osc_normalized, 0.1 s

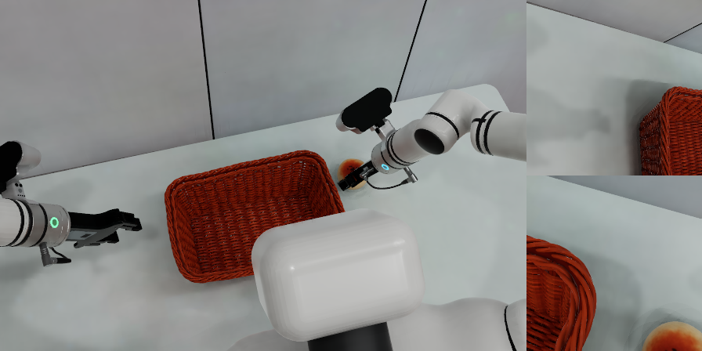R 452 -216 21, 34 15 -93, 41 -91 0, 51. L 361 209 173, 24 -50 -83, 0 -86 52, 39. Camera -82 93 1012, 50 -12 -86, -23 -97 0

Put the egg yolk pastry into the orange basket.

[0.005, -0.009, 0.057, -0.001, -0.004, 0.003, -0.64, 0.000, 0.000, 0.000, 0.000, 0.000, 0.000, -0.28]
